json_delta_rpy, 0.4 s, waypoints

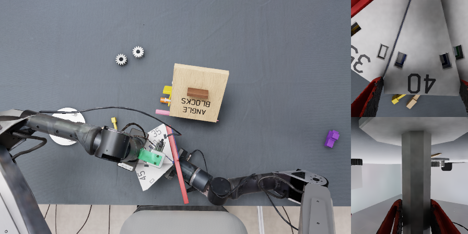R 266 68 79, 50 80 -33, -85 53 0, 24. L 276 117 182, -6 -12 -99, -92 38 1, 76. Camera 279 0 995, 11 1 -99, -2 -100 -1

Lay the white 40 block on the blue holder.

{"right": {"position": {"x": -0.4, "y": -1.4, "z": -2.0}, "rotation": {"roll": -0.4, "pitch": 0.3, "yaw": -0.3}, "grip": 0.00}, "left": {"position": {"x": -0.2, "y": -0.5, "z": 0.0}, "rotation": {"roll": 0.2, "pitch": -0.1, "yaw": -0.2}, "grip": 0.41}}
